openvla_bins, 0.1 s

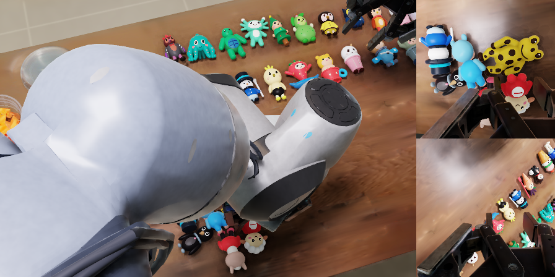R 232 -158 837, -45 53 72, -85 -51 -15, 44. L 70 136 886, -19 51 84, 97 -5 25, 44. Camera 864, 0 -49 -87

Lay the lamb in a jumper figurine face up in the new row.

128 128 128 128 128 128 126 128 128 129 129 129 128 11
